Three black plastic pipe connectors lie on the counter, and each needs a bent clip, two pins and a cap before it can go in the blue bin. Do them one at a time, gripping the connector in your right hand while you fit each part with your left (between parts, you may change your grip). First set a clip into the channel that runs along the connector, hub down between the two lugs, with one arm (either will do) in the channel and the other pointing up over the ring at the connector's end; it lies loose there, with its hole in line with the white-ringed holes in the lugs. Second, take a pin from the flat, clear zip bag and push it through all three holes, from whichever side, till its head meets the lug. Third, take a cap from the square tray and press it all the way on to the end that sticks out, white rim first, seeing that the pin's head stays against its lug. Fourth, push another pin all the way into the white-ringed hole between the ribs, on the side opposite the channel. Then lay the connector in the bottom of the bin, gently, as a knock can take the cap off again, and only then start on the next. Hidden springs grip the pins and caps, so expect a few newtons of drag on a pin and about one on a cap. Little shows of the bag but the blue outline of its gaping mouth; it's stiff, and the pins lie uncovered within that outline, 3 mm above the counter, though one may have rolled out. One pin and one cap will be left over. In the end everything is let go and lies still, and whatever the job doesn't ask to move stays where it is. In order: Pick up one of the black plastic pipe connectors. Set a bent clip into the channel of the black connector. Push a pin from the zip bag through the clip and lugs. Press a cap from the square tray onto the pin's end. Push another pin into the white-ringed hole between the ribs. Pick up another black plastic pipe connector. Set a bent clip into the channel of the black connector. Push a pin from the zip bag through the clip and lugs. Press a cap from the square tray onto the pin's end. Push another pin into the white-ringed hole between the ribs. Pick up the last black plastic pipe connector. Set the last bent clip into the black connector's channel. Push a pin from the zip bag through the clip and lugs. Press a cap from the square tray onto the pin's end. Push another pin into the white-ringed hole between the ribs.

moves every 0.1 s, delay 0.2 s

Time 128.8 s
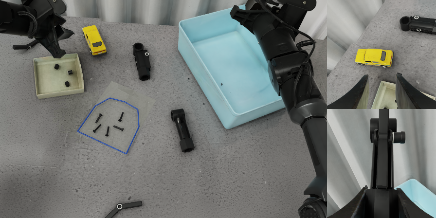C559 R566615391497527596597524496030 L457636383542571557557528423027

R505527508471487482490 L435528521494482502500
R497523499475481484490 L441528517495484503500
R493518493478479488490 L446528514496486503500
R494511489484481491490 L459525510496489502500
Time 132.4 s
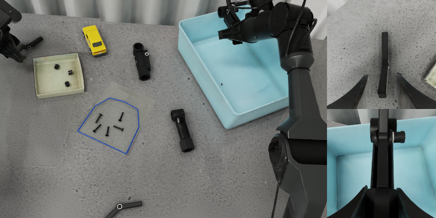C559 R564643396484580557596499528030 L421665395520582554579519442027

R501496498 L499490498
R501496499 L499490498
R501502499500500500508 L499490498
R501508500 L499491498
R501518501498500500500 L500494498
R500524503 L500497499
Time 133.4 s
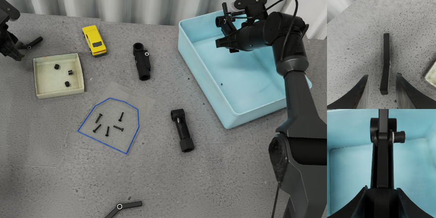C559 R564653395485582554596500527030 L420663394519581555579520442027

R498526501
R498524501
R497524501
R497523501
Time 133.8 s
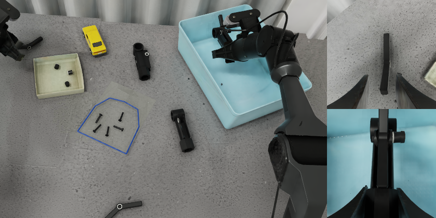C559 R565663395485583553596500528030 L420663394519582555579520442027

R497521500
R497520500
R497519500
R497517500
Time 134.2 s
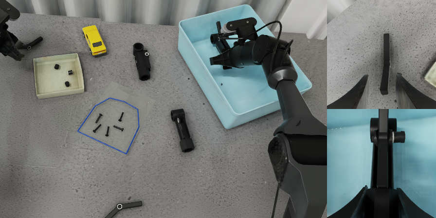C559 R565669395485583554596500528030 L420663394519581555579520442027

R497515500
R497513499
R497510499
R497509498
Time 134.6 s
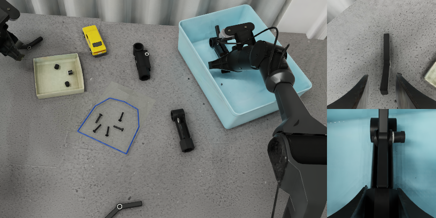C559 R565672395485582555596499528030 L420663394519581555579520442027

R497509497
R497509497
R497509497
R497509497
R497509497
R497508497
R497508497
R497507497
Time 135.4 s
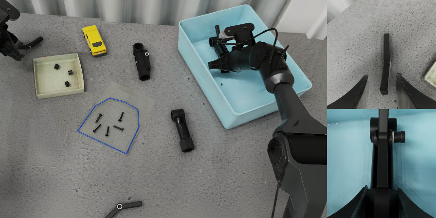C559 R565673396485582556596499528030 L420663394519581555579520442027

R497507497
R498507497
R498507497
R498506498
R498506498
R498506498
R498506498
R498506498
R498506498
R498505498
R499505498
R499504498
R499503498
R499503498
R500503498
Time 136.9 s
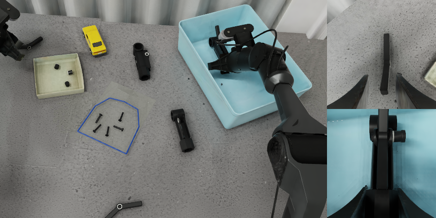C559 R565674396484582555596499528030 L420663394519581555579520442027

R500495497499500500516
R500487495499500500516
R500472495500500500510
R503457496
R505438497506502500500
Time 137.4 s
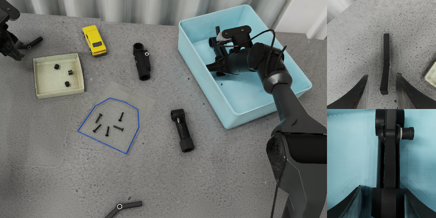C559 R563675394484584552596501529045 L420663394519581555579520442027

R506426497508502500500
R492422495512499503500
R479423492514496505500
R458432487516493508500
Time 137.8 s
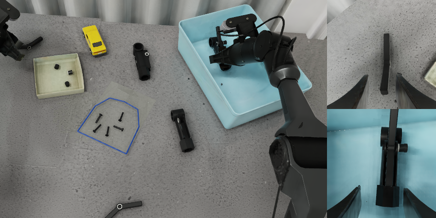C559 R563661393483583553595500530046 L420663394519581555579520442027

R442439483517489510500
R433448477518488512500
R432454474519489513500
R435458468519491515500
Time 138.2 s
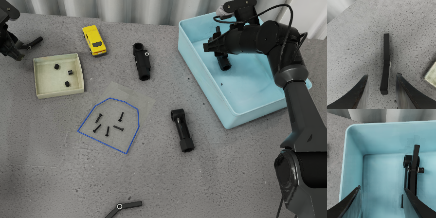C559 R549644388471574561592503539046 L420663394519581555579520442027

R440460464519493515500
R447466456518497516500
R453471449518500516500
R470486442515505514500
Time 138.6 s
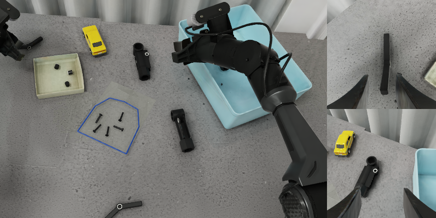C559 R526635375453558566585509552046 L420663394519581555579520442027

R484499438512509512500
R505518442507514507500
R518532447503516502500
R530544455500517497500
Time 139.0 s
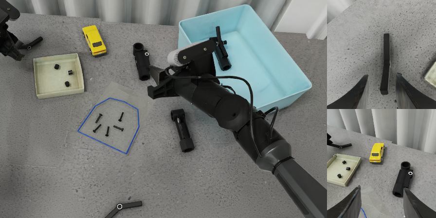C559 R514633353448542574584513552046 L420663394519581555579520442027

R535551460497516493500
R536553469495514490500
R534552474494511488500
R526548482494508488500
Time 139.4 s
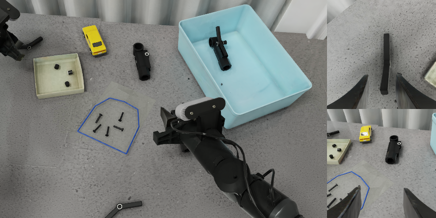C559 R523646336462543582592512537046 L420663394519581555579520442027

R520543487494506489500
R512535494495503491500
R506530499495502493500
R502522502497501494500
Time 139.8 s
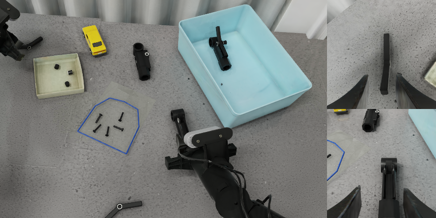C559 R533660328475552582596504527046 L420663394519581555579520442027

R499515503498499495500
R498510504499498495500
R498509504499498495500
R498509504499498495500
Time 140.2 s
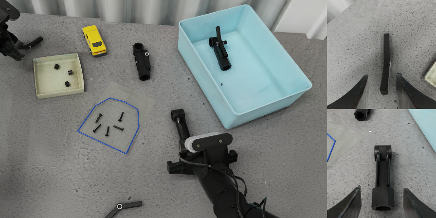C559 R535664327478555581597504524046 L420663394519581555579520442027

R498509504499498496500
R498509504499498496500
R498509504499498496500
R498509504499498495500
R498509504499498495500
R498509504499498495500
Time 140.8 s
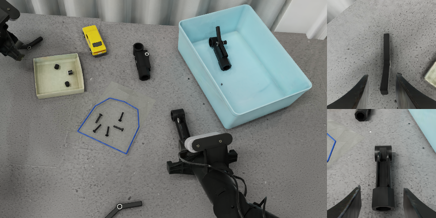C559 R535664327478554581597504524046 L420663394519581555579520442027

R498509504499498496500
R498509504499498496500
R498509504499498496500
R498509504499498495500
R499510504499499495500
R499510504499499495500
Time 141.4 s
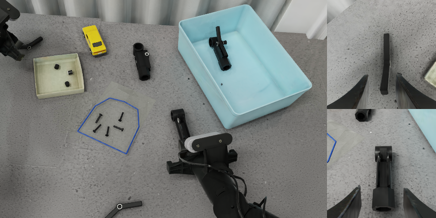C559 R535664327478554581597503524046 L420663394519581555579520442027

R499509504499499496500
R499509504499499496500
R498509504499498496500
R499509504499498495500
R499509504499498495500
R499509504499498495500
R498509504499499496500
R499509504499499496500
R498514507499498495512 L500505501
R498519510499498494512 L500509502500501500500
R498524514499498492507 L501515504
R499527517499498492500 L501520506501502500500
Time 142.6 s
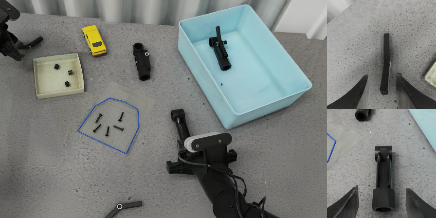C559 R534665328478554581597503524054 L420663394519582555579520442027

R499526516499498493500 L501520507
R499522515500499495500 L502518506
R499517513501499496500 L502513505
R500514511501500496500 L503509504
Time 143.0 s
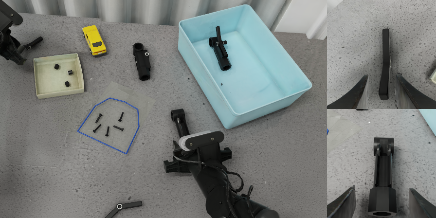C559 R534672331479557579597499526058 L420669395520582554578521441027

R501510509502500496500 L503505503
R502507508502500497500 L503502502
R502505507502500497500 L502501501
R502505506501500497500 L502500501
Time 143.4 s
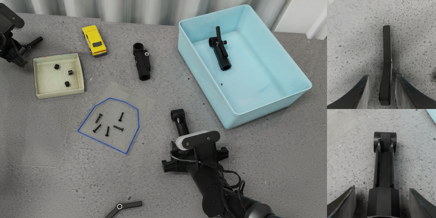C559 R533675332479558579596499526058 L420671396519582554578521441027

R502505506501500497500 L502500501
R502505506501500497500 L503500501
R502505506501500497500 L503500501
R502505506501500497500 L503500501
R502505506501500497500 L502500501
R502505506501500497500 L502500501
R502505506501500497500 L502500500
R502505506501500497500 L502501500
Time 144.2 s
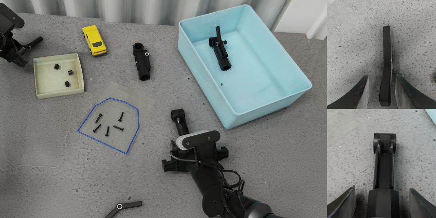C559 R533674332479557579596499526058 L420671396520582554578521441027

R501503505501499497500 L502501500
R500501504
R500499503
R500498502 L502499501
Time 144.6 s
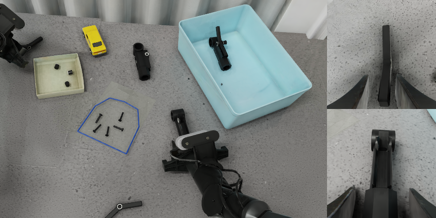C559 R534676333480558579596496527058 L420672396520582554578521441027

R500499502 L501499501
R499499502
R499499502
R499499502
R499498502
R499498502
R499499502
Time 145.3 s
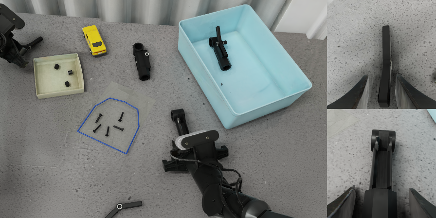C559 R534676333480558579596496527058 L420672396520581554578521441027

R499499501
R499499501
R499499501501500500460 L501500499500500500474
R499499501501500500460 L500499500500500500474
R499499501501500500460 L500499500500500500487
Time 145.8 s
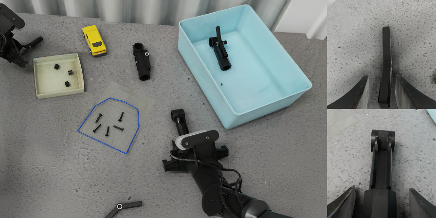C559 R534676333480558579596496527051 L420672397520581555578521441020

R499499501501500500471 L500499500500500500493
R499499501500500500471 L500499499500500500493
R499499501500500500471 L500499500500500500493
hold
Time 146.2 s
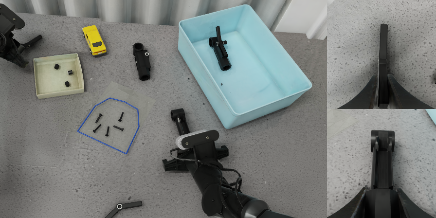C559 R534676333481558579596496527030 L420672396520581555578521441009

hold
hold
hold
hold
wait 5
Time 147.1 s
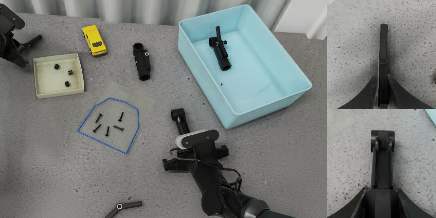C559 R534676334481558579596496526030 L420672397520581555578521441009

R497488502501497501490 L503488499501501500493
R495477505502495501490 L506476499502501500493
R489470512499487497490 L521461495504505499493
R483466518497480494490 L536448492505508499493
R479469520496472491490 L552444486506513499493
R478473519496467489490 L562446482506516498493
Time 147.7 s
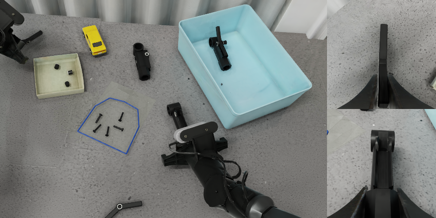C559 R531671336475559577594495534030 L423666397522580556577521440009

R481476517497463489490 L567454476505518498493
R483479515498460489490 L568459474505518497493
R487479511500459492490 L569463470505519497493
R490477507501459495490 L569468467504520497493
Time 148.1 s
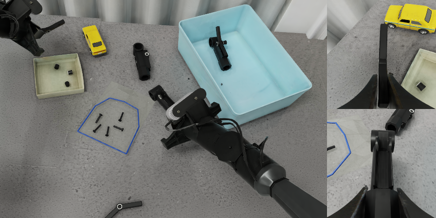C559 R525662345458565563575485565030 L441650392532576556567524429009

R495477502503461497490 L568473463503520497493
R498476498503464500490 L567475460503521497493
R500477493503469502490 L565477456503521497493
R500478490503472504490 L563477454503521497493
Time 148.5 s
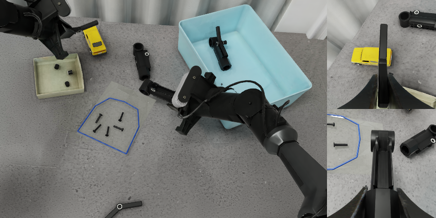C559 R525656352442568545540476589030 L463638383545572552551527418009

R498481488501478506490 L561478450503521496493
R496482487500481507490 L560479448503522496493
R493484485498487508490 L557482445502522496493
R491485485497492508490 L555483443502522496493
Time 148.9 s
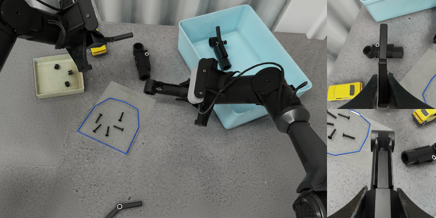C559 R529653354435568533515469594030 L483630369558568544533530410009

R489486485497495508490 L549491447500521496493
R489486486496496508490 L544499452499520497493
R489486486496496508490 L531517472496515499493
R488486486496497509490 L520531490494510502493
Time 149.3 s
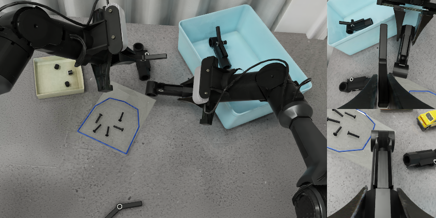C559 R530652354433568530509468594030 L499623353569564532513533407009

R488486485496497509490 L512534500494506502493
R488487485496497509490 L510535504493505502493
R488487485496497509490 L508527501494504501493
R488487485496497509490 L507519500495502500493
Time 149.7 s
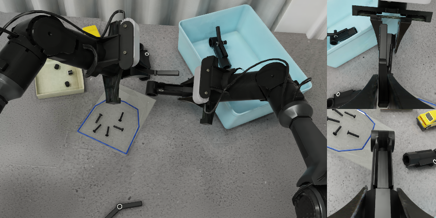C559 R530652354433568530509467594030 L504627349571566525503532405009

R488487485496497509490 L506513498495502499493
R488487485495497509490 L506511498495502499493
R488487485495497509490 L506510498496502499493
R488487485496497509490 L506510498496501499493
